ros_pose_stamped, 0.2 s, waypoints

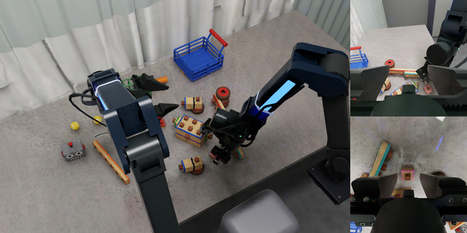R 251 -67 51, 21 9 -97, -36 93 0, 46. L 363 63 300, -8 -93 -37, -99 11 -6, 65. Camera -169 354 1037, 51 -29 -81, -51 -86 -1
right_pose: {position: {x: 0.2505, y: -0.0674, z: 0.0513}, orientation: {x: -0.182, y: 0.976, z: 0.024, w: 0.114}}
right_gripper: {position: 0.0457}
left_pose: {position: {x: 0.3629, y: 0.0632, z: 0.3001}, orientation: {x: 0.537, y: -0.629, z: 0.393, w: 0.403}}
left_gripper: {position: 0.0653}

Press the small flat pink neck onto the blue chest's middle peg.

right_pose: {position: {x: 0.2554, y: -0.0665, z: 0.0520}, orientation: {x: -0.181, y: 0.975, z: 0.024, w: 0.126}}
right_gripper: {position: 0.0463}
left_pose: {position: {x: 0.3628, y: 0.0631, z: 0.3000}, orientation: {x: 0.537, y: -0.629, z: 0.392, w: 0.402}}
left_gripper: {position: 0.0665}
